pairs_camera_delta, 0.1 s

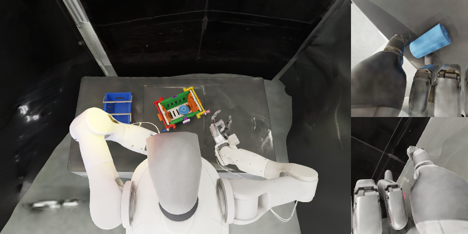R 265 -11 1111, 47 -86 17, 88 48 -2, 50, tips -53 -65 200, -51 -126 201, -25 -77 96, -5 -80 91, 13 -87 82. L -67 237 1172, -25 30 92, 97 9 23, 42, tips -48 70 197, -47 122 198, -25 77 98, -4 79 93, 14 85 83. Camera 1210, 0 -32 -95

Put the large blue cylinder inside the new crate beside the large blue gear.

R: position x=+0 y=+0 z=+0 grip=-1 thumb thumb_x=+0 thumb_y=+1 thumb_z=+0 index index_x=+0 index_y=+0 index_z=+0 | L: position x=+0 y=+1 z=+2 rotation rx=+0.5 ry=-0.5 rz=+0.1 grip=-7 thumb thumb_x=+1 thumb_y=+3 thumb_z=-1 index index_x=+1 index_y=-2 index_z=+0
